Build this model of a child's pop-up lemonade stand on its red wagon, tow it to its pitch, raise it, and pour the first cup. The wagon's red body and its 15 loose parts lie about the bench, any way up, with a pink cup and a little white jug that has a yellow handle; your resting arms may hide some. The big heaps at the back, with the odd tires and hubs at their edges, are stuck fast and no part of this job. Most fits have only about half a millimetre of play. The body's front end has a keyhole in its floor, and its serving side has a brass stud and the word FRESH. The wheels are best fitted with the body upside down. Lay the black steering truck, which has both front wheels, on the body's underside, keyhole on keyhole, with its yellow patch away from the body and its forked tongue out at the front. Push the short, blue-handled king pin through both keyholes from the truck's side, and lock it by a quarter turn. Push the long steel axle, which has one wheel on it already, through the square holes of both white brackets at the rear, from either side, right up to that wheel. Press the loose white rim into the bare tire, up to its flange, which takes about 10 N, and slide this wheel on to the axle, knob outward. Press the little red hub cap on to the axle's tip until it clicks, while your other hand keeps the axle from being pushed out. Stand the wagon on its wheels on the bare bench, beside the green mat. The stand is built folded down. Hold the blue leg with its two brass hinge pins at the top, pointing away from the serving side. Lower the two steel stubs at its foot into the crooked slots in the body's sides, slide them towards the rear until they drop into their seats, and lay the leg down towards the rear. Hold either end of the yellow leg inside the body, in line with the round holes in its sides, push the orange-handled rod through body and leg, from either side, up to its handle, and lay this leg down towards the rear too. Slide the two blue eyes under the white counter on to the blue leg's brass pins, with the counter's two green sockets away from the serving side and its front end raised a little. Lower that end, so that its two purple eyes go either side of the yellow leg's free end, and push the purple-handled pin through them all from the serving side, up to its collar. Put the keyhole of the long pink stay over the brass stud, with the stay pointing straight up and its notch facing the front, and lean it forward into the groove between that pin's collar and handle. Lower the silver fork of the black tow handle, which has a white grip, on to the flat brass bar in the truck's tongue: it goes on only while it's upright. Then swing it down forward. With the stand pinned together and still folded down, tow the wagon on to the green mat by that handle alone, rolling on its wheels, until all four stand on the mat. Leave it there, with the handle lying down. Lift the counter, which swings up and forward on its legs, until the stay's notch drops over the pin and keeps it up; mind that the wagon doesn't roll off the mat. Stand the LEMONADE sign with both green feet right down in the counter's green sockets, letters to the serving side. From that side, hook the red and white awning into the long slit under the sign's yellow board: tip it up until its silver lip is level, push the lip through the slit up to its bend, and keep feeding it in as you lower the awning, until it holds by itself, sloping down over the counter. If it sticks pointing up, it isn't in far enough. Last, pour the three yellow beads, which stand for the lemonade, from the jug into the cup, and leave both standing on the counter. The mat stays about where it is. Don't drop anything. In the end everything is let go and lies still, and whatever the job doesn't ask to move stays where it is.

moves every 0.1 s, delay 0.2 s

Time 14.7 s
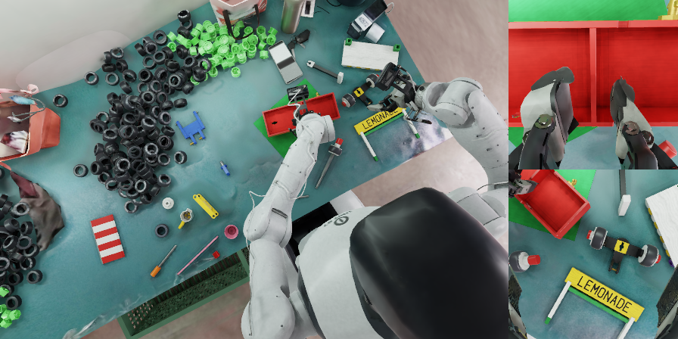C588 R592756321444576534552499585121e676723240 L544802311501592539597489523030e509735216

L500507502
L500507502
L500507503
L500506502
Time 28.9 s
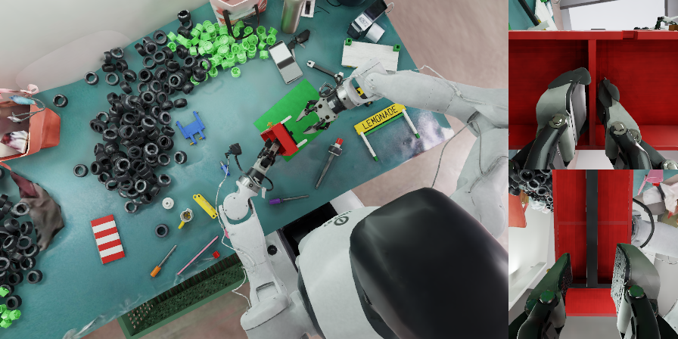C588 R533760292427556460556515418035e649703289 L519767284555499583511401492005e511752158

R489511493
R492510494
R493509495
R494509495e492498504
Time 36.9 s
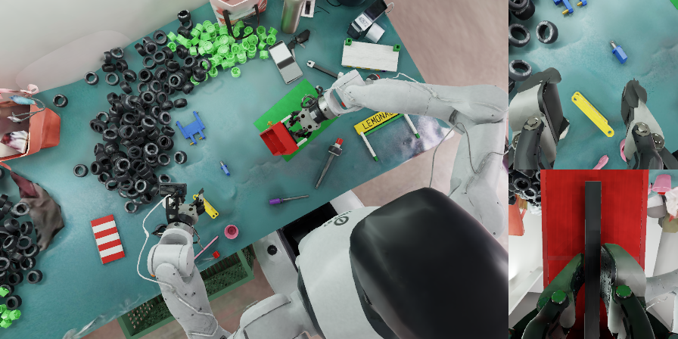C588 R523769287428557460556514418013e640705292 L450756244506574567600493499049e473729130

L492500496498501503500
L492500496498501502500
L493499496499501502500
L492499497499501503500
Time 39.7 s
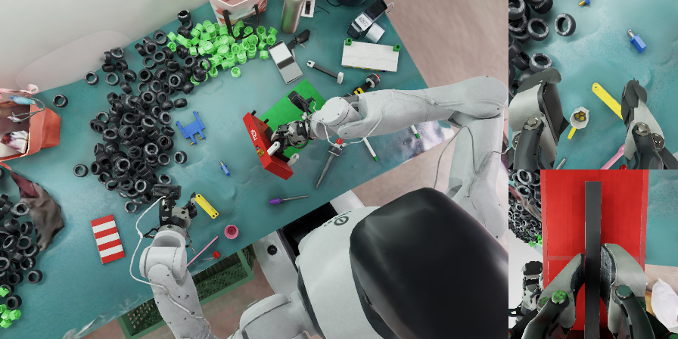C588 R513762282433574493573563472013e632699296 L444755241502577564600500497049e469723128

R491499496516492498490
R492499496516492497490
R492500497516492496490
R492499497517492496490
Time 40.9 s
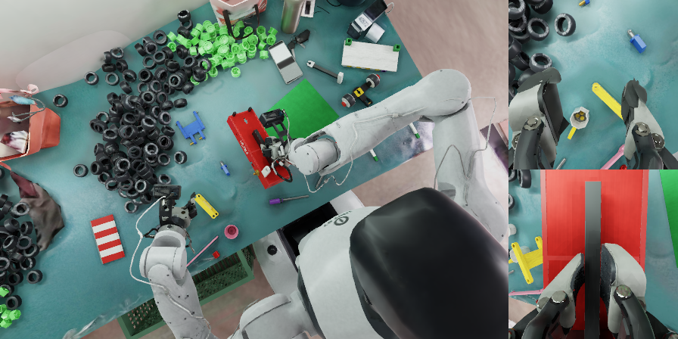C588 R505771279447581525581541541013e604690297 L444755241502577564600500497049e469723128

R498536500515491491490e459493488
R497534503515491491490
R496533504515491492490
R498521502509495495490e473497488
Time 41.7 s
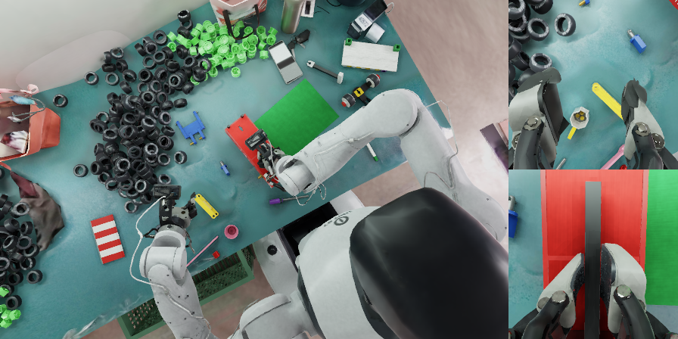C588 R504795278457581540575507566013e579691288 L444755241502577564600500497049e469723128

R499512501503498499490e484495489
R499511503e485493490
R499507506503498500490
R498505507
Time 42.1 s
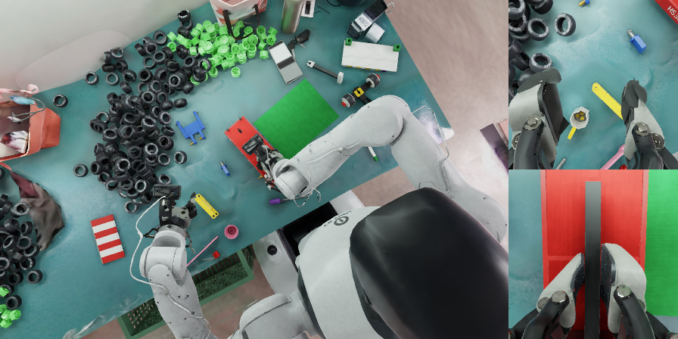C588 R504801277459581541573502568013e574692284 L444755241502577564600500497049e469723128

R498506504
R499507502502500500490
R500507501
R499506502e494501495
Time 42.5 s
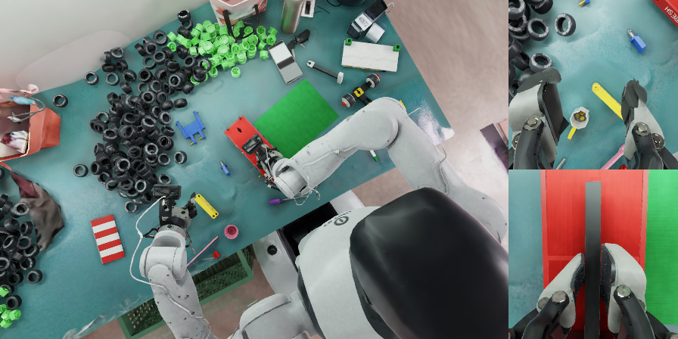C588 R504803278459581543573501569013e572692283 L444755241502577564600500497049e469723128

R499503503e495498496
R498499504
R498498505
R499499504
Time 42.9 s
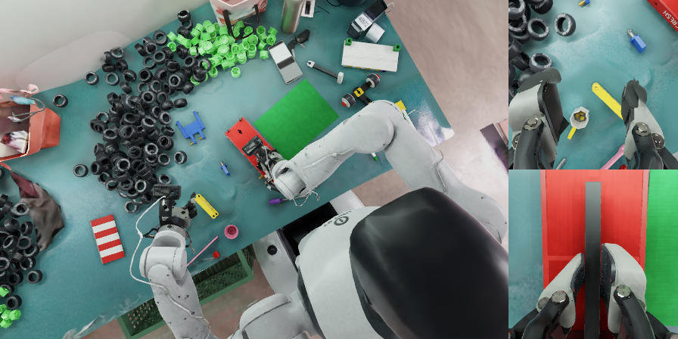C588 R504805277459581543573501568013e570693281 L444755241502577564600500497049e469723128

R499499504
R499499503
R499499502
hold
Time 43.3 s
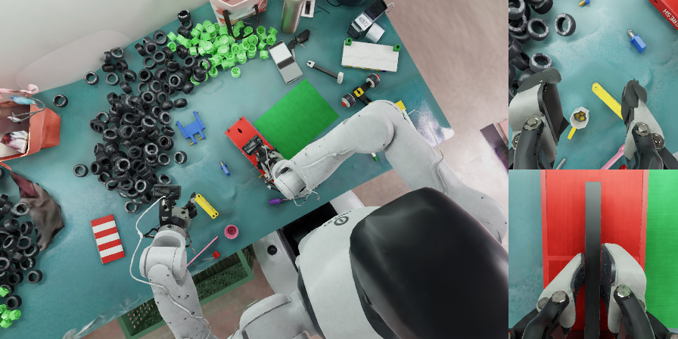C588 R504805278459580543573500568013e570693281 L444755241502577564600500497049e469723128

hold
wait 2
R500503500500499499490
R500506500
R500506500
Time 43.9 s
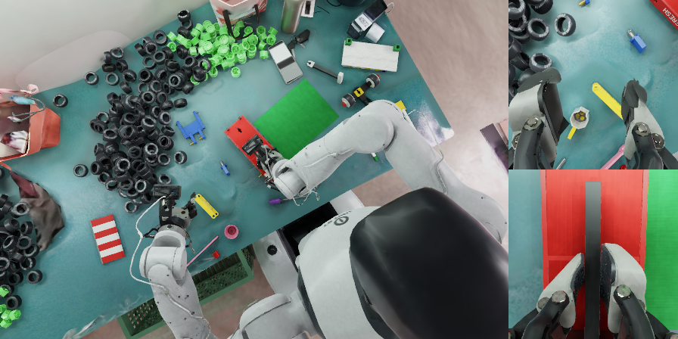C588 R503805278459580544572500569013e570693281 L444755241502577564600500497049e469723128

R501507498
R501508498
R502507497
R502504497
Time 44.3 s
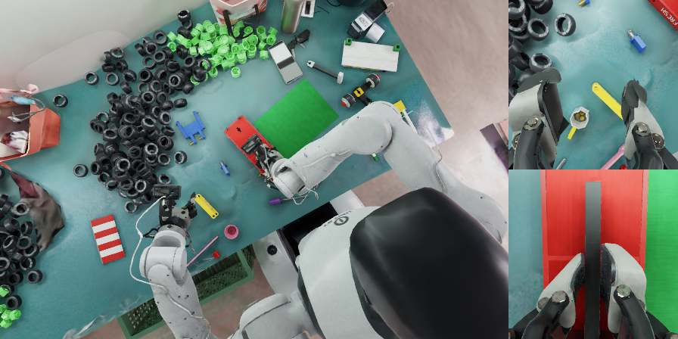C588 R503807279459580544572499569013e570694281 L444755241502577564600500497049e469723128

R502503497
R502503497
R502502497
R502502498
R501502498
R501501498
hold
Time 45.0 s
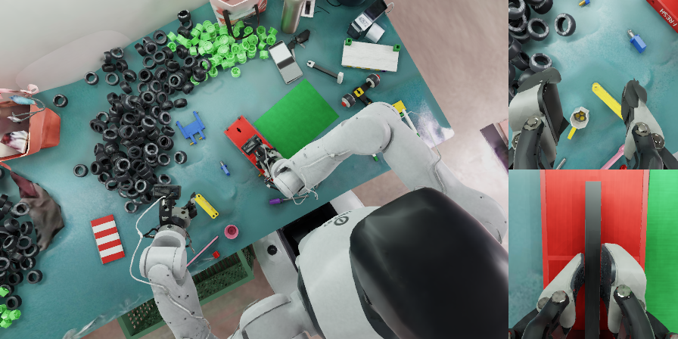C588 R503808279459580544572500569013e569695281 L444755241502577564600500497049e469723128

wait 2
R500500500500500500514
R500500500500500500514
R500500500500500500511
hold
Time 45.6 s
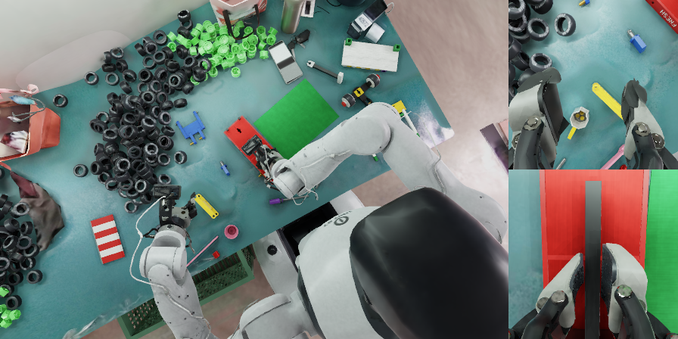C588 R503808278459580543572500569024e569695280 L444755241502577564600500497049e469723128

hold
hold
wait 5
R500500501500500500475
R500500501500500500475
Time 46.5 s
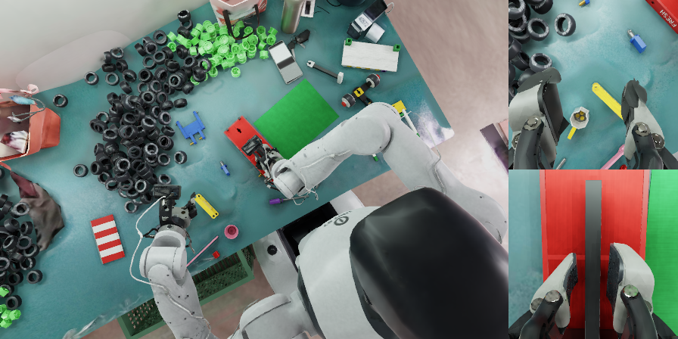C588 R503808278459580543572500569026e569695280 L444755241502577564600500497049e469723128

R500500500500500500487
R500500500500500500488
R500500500500500500488
R500500500500500500488
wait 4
R504494497
R507489494
R511490490
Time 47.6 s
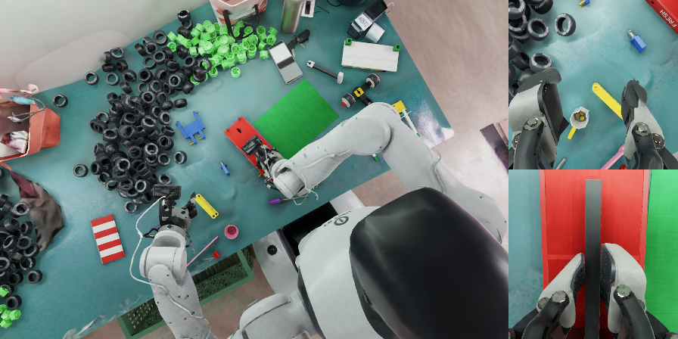C588 R504808278459581543572499569013e570694281 L444755241502577564600500497049e469723128

R512494489
R513498487
R510499489
R508499491
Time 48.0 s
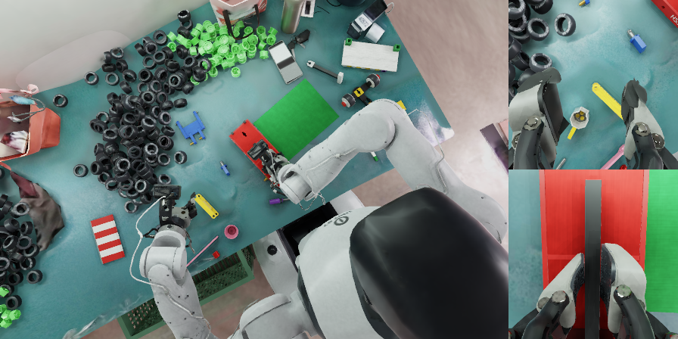C588 R510805273459580543572499569013e571693282 L444755241502577564600500497049e469723128

R504499495
R503500496e496497497
R503501497e495497497
R503501497
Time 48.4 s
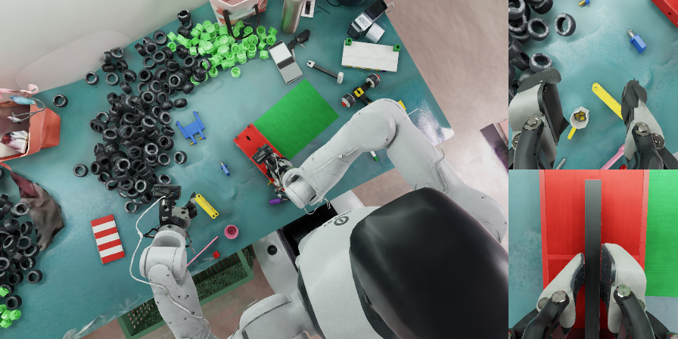C588 R513806270460581543573500569013e572694283 L444755241502577564600500497049e469723128

R503500498
R504501496
R504502496
R502501498
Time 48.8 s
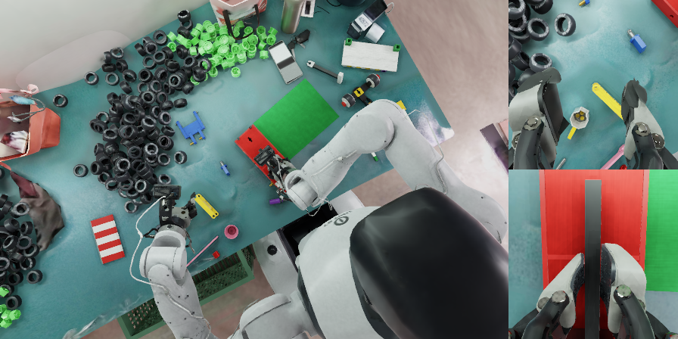C588 R514806269459580543572499569013e571694282 L444755241502577564600500497049e469723128

hold
hold
hold
hold
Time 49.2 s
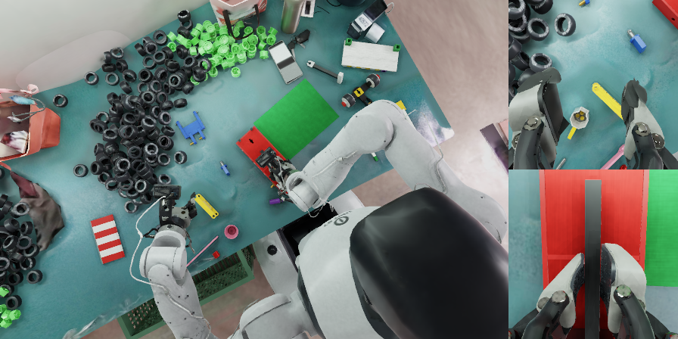C588 R515807268459580543572499569013e571695282 L444755241502577564600500497049e469723128

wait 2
R499501500
R499503500
R499504501
R500504500
R500502499
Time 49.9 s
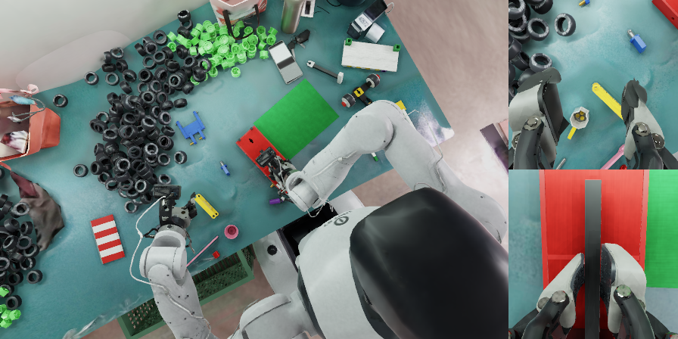C588 R515807269459580543572500569013e571695282 L444755241502577564600500497049e469723128

R501502499
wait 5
R500500500
hold
hold
hold
R500500500500500500514
R500500500500500500514
R500500500500500500511
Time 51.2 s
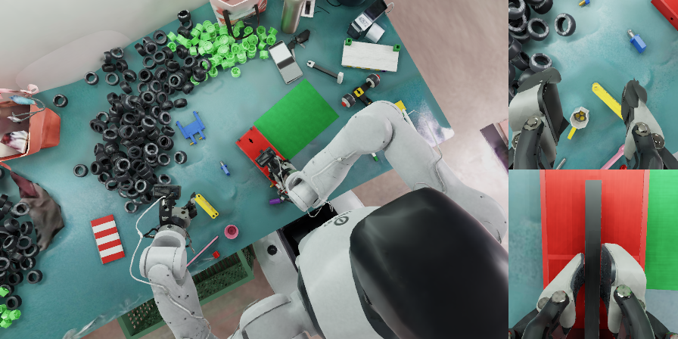C588 R514808269459580543572500569014e571696282 L444755241502577564600500497049e469723128

hold
hold
hold
hold
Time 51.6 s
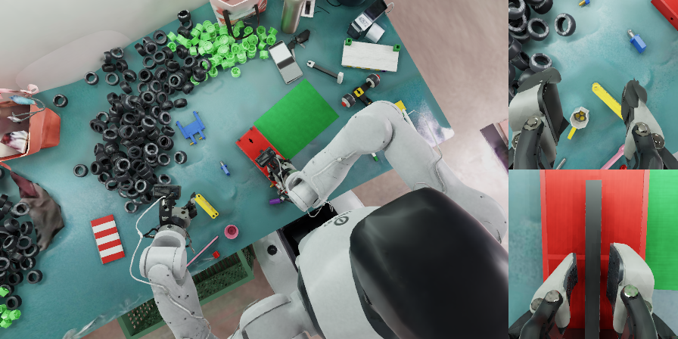C588 R514808269459580543572500569026e571694282 L444755241502577564600500497049e469723128

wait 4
R508485493500499499500
R516470486500498498500
R515467491501492495520
R514473500502486491520
R511477508503485490512e494451492
R510481511504485490500e492452487
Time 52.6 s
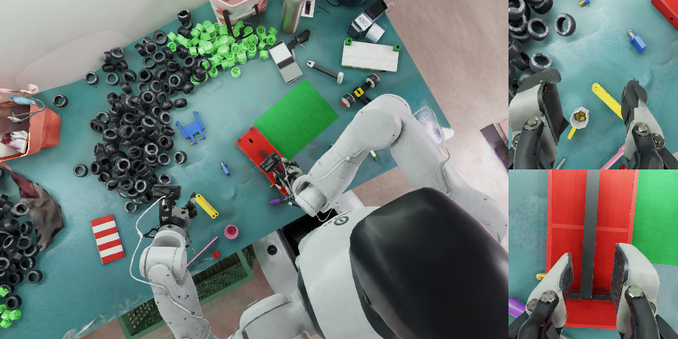C588 R521797264461583539563494577043e572684283 L444755241502577564600500497049e469723128

R509481513504484491500
R510483512503485490500
R511483513503485490500
R510482512503484491500
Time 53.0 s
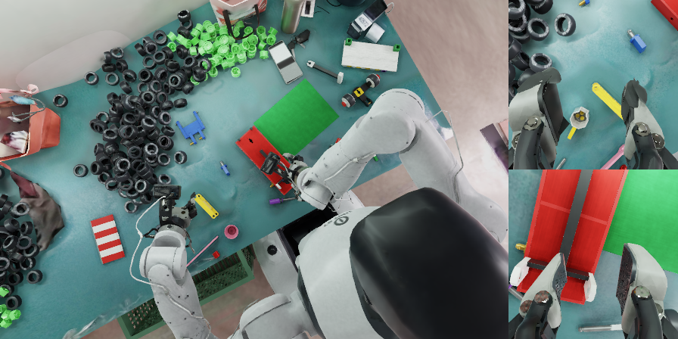C588 R526791267466588533543483589045e571667279 L444755241502577564600500497049e469723128

R511483513503484491500
R510484513503484492500e511476495
R510486513503484492500e513482500
R510489510501485492500
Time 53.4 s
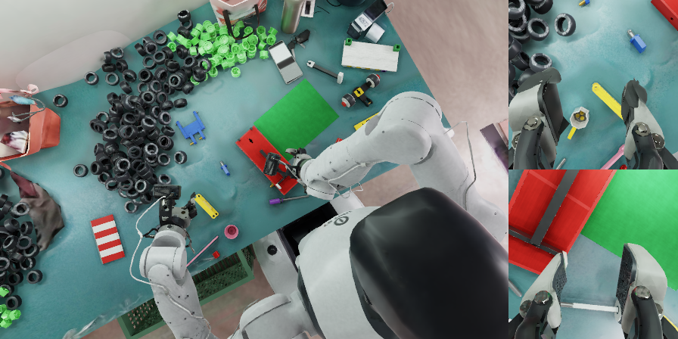C588 R530785271470591528516476596045e572654273 L444755241502577564600500497049e469723128

R510493510501484492500
R510495511501484492500e507490498
R510497510501484492500e509495504
R508498510500485493500
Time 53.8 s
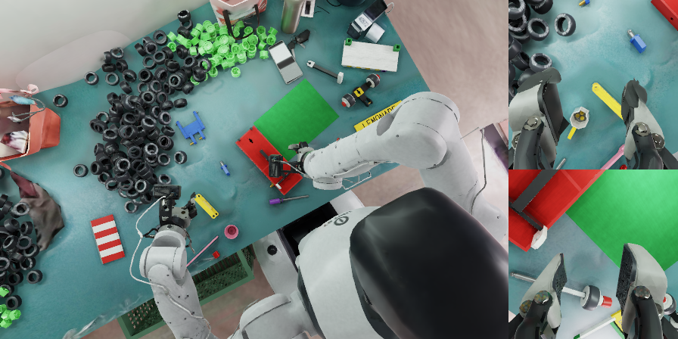C588 R534782274476595522489475596045e574648271 L444755241502577564600500497049e469723128

R509499510500484493500
R509499511500483494500e507497504
R510499511500483494500e510499508
R510500509499485494500
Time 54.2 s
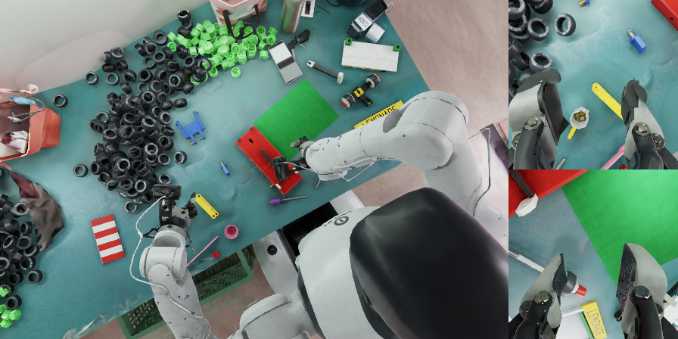C588 R538782277481597515463478590045e576646271 L444755241502577564600500497049e469723128

R510500508499484494500
R509499511499483494500
R510499511499483495500e511501509
R510499511499483495500e514502512
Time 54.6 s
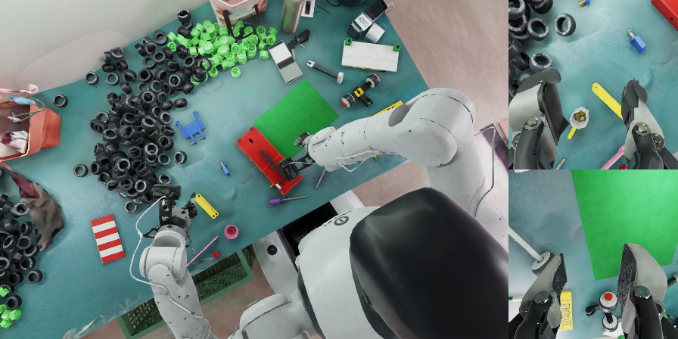C588 R542782279487599508439485578045e579645273 L444755241502577564600500497049e469723128

R511500508497484495500
R510500509497484496500
R511500511497484496500
R511500511497483496500
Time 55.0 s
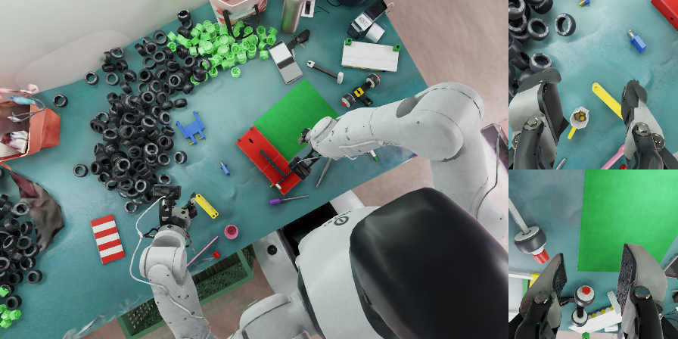C588 R547782283493600503420493560045e582645275 L444755241502577564600500497049e469723128

R512499511497483496500e510503509
R512500511496484497500e512504511
R512501510495484498500
R514501510496484497500
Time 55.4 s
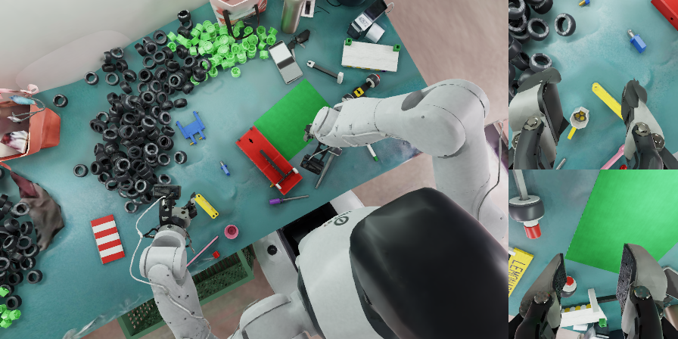C588 R552782287499600497407500537045e584646277 L444755241502577564600500497049e469723128

R514500511496484497500
R514500511495483497500
R516501513495483498500
R516501513495484498500e512507511
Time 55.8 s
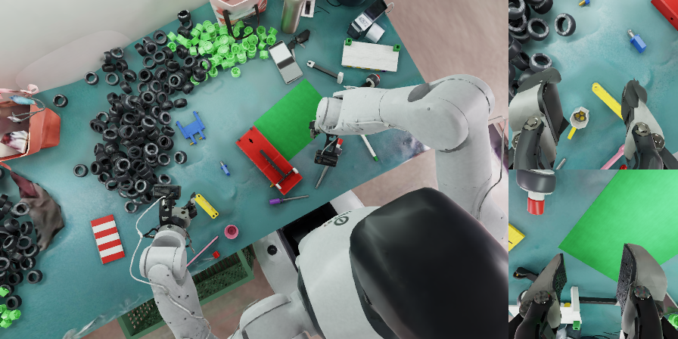C588 R558781292505599491401506511045e587647280 L444755241502577564600500497049e469723128

R517501513494484498500e512507511
R517501513494484499500
R520501515494484499500
R521501516494484499500
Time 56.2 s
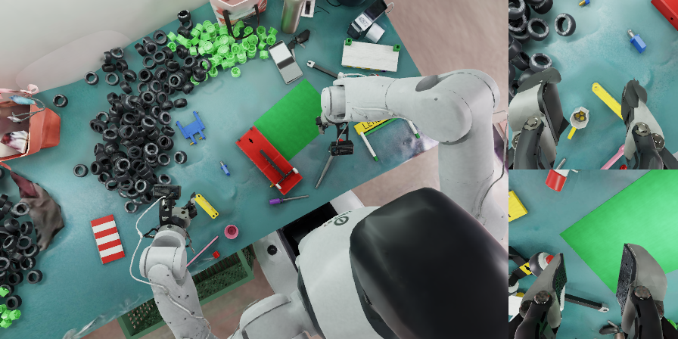C588 R565782297511598485402508484045e590649283 L444755241502577564600500497049e469723128

R523501518494484499500
R525501519493484499500
R528501522493485499500
R529501523494487500500
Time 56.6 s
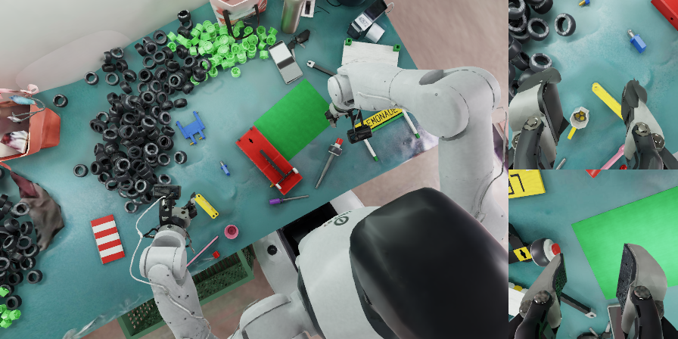C588 R574781304516596479409506459045e592652286 L444755241502577564600500497049e469723128

R523501517496491500500
R523503517497493500500
R526504519496493500500
R530504522496494499500e517514511
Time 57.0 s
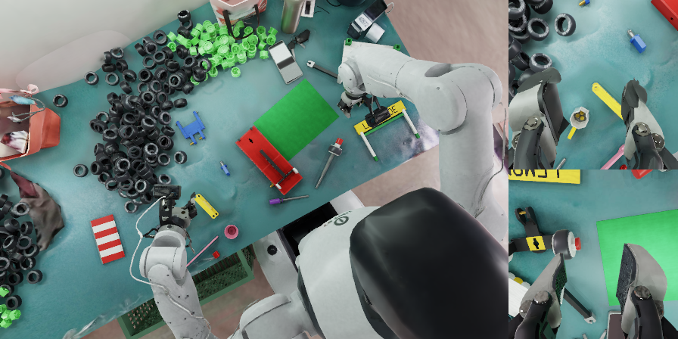C588 R584782312520595475418502444045e596655289 L444755241502577564600500497049e469723128

R518503513498496500500e513509508
R513513510
R516523512499498500500
R521526513
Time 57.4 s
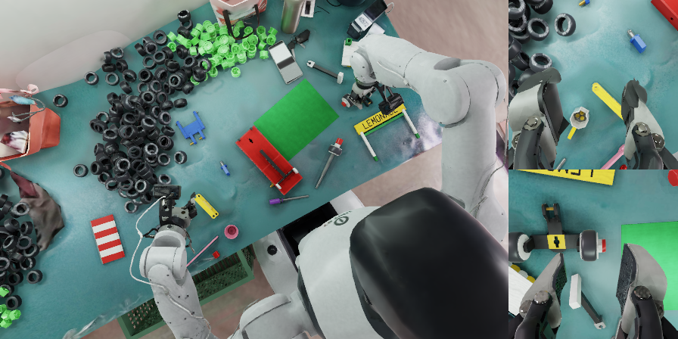C588 R592783318522594474421501439045e600660292 L444755241502577564600500497049e469723128

R515518508
R512515507
R510515507
R510515506
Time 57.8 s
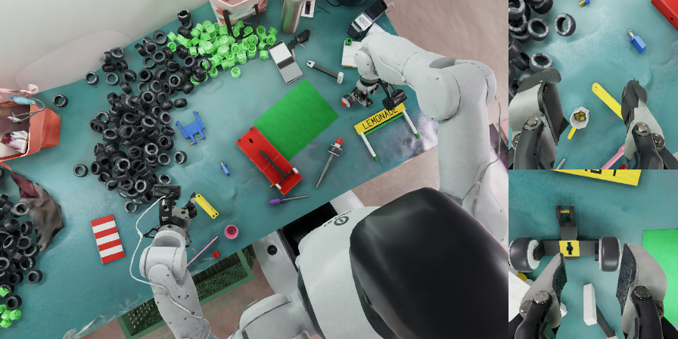C588 R598791323522594473422501437045e601668295 L444755241502577564600500497049e469723128

R508512505499499500500
R507509504
R507507503
R506507502
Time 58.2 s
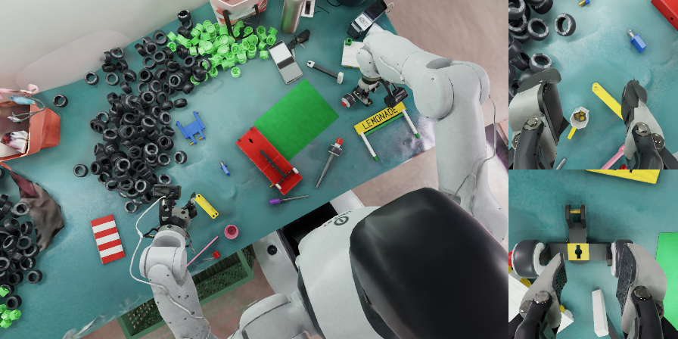C588 R601796326522594473423500437045e602673296 L444755241502577564600500497049e469723128

R505506501
R505506501
R505506502
R505505501
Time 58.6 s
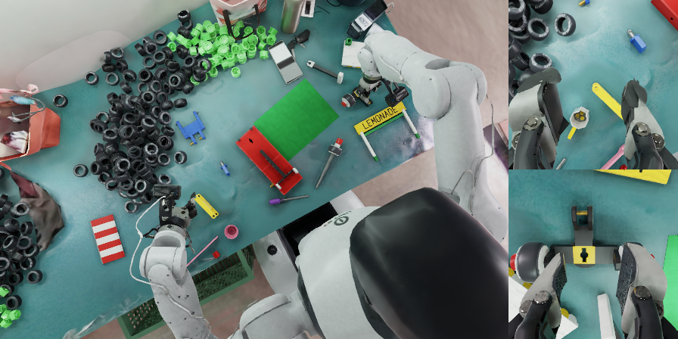C588 R603798327522594473423500437045e602675297 L444755241502577564600500497049e469723128

R503503499
R502501499
hold
hold
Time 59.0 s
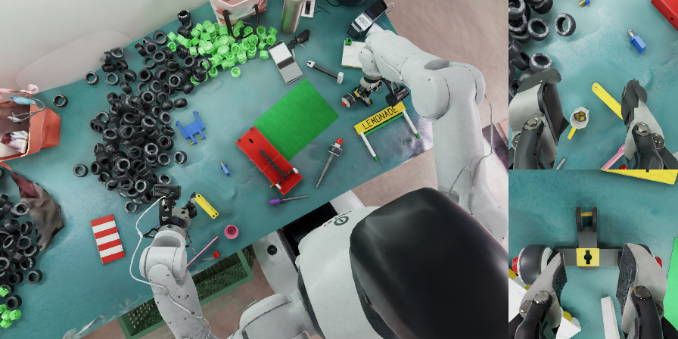C588 R604799327523594473423500437045e603678297 L444755241502577564600500497049e469723128

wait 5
R507512497
R512522494500501499500
R514524492
R509517496
R506514497
R503513497
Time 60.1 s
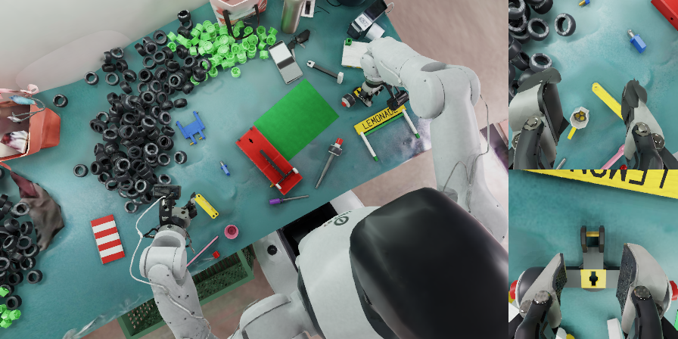C588 R609807325523593472422501437045e604683297 L444755241502577564600500497049e469723128

R502512496
R502510497
R501508498
R500507498
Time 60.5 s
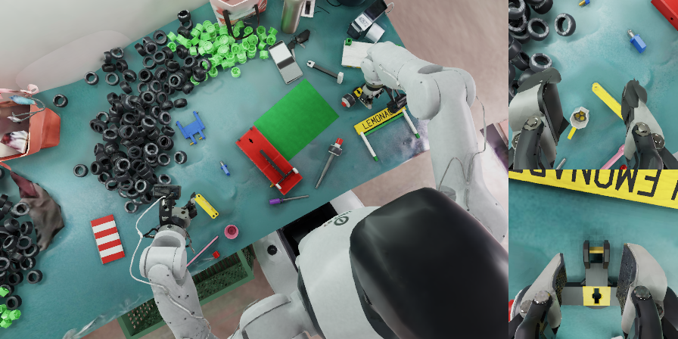C588 R610812324524593472422501437045e604686298 L444755241502577564600500497049e469723128

R499504499
R499504499
R499505499
R500507498
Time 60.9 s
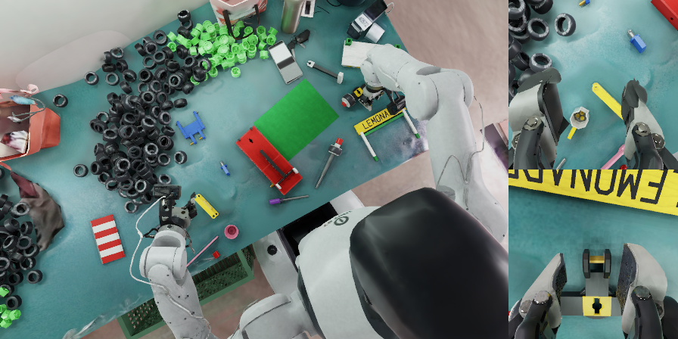C588 R611814324524593472422501437045e604688298 L444755241502577564600500497049e469723128

R499504499500501500460
R499502500500500500460
R498500501500500500469
R498500500500500500475
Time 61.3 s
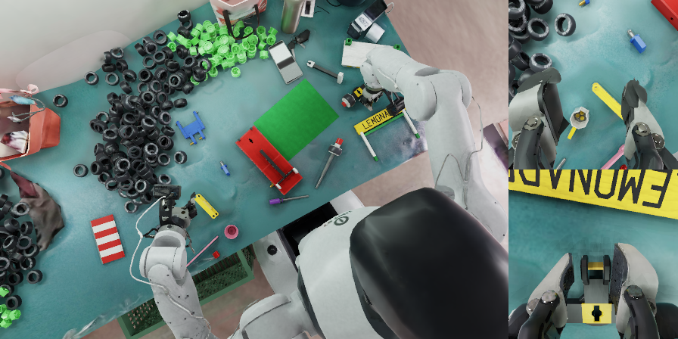C588 R611816323524593472422501438026e604689298 L444755241502577564600500497049e469723128

R498500500500500500475
R498500500500500500475
R498500500
hold
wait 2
